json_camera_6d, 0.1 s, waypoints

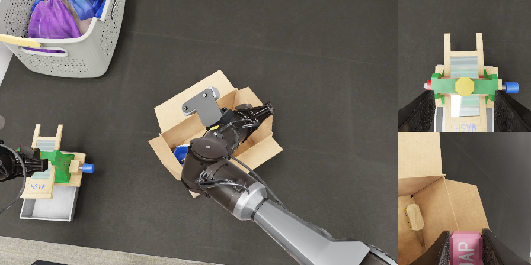R 89 -38 707, 37 -39 84, 76 -40 -52, 26. L -344 42 676, 3 -14 99, 100 5 -2, 52. Camera 854, 0 -36 -93
{"right": {"position": [0.089, -0.038, 0.707], "rotation": [-0.537, -0.831, -0.143, 0.756, -0.400, -0.518], "gripper": 0.026}, "left": {"position": [-0.344, 0.042, 0.676], "rotation": [0.046, -0.989, -0.138, 0.998, 0.049, -0.024], "gripper": 0.052}}

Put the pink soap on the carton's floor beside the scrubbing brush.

{"right": {"position": [0.096, -0.020, 0.768], "rotation": [-0.544, -0.838, -0.043, 0.743, -0.458, -0.487], "gripper": 0.016}, "left": {"position": [-0.345, 0.041, 0.676], "rotation": [0.043, -0.989, -0.140, 0.999, 0.046, -0.020], "gripper": 0.052}}
